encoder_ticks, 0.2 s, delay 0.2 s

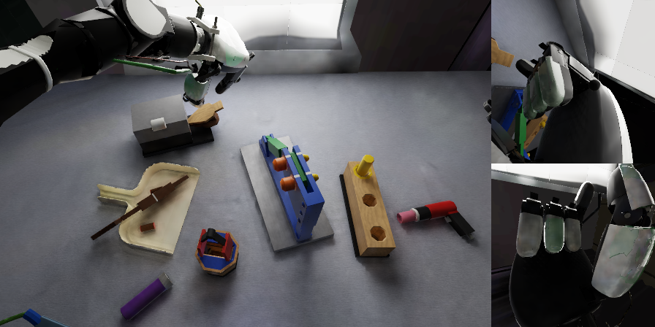R joints -82 -48 64 26 87 49, 408 -247 292, 15 54 83, -99 8 13, 23, tips 47 96 69, 48 48 72, 23 73 8, 36 71 -7, 49 71 -22. L joints 13 -90 111 135 -25 -44, 611 110 102, -15 2 -99, 70 -70 -12, 38, tips 27 -105 77, 27 -40 80, 18 -73 13, 35 -70 1, 50 -70 -13. Camera 166 30 500, 57 2 -82, -2 -100 -4
1117,1498,2781,2343,3039,2604,23,47,96,69,48,48,72,23,73,8,36,71,-7,49,71,-22,2193,1026,3306,3585,1758,1546,38,27,-105,77,27,-40,80,18,-73,13,35,-70,1,50,-70,-13

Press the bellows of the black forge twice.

1117,1498,2781,2343,3039,2604,29,47,95,69,48,48,72,23,73,8,36,71,-7,49,71,-22,2212,1014,3329,3543,1762,1589,8,28,-96,75,28,-49,77,18,-73,13,35,-70,1,50,-70,-13
